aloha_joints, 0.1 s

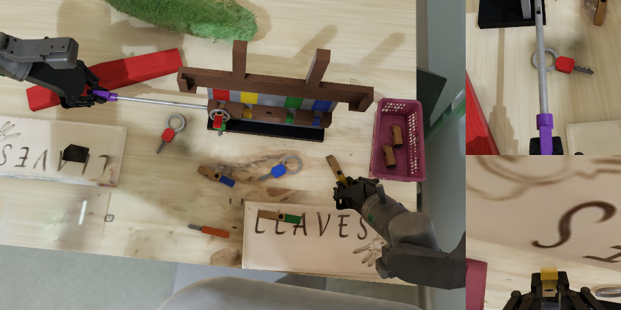R joints 76 53 -125 -122 -88 -10 44, 337 -135 19, 48 23 -85, -54 84 -8, 13. L joints -67 68 91 -62 -45 -18 -75, 410 353 92, 4 -71 -71, -100 -6 0, 10. Camera 130 53 841, 27 5 -96, 17 -99 0
[-1.162, 1.186, 1.592, -1.077, -0.785, -0.323, -1.312, 0.14, 1.329, 0.921, -2.190, -2.135, -1.530, -0.180, 0.770, 0.18]

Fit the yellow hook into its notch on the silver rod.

[-1.162, 1.186, 1.592, -1.077, -0.785, -0.323, -1.312, 0.00, 1.401, 0.870, -2.083, -2.202, -1.282, -0.266, 0.873, 0.00]
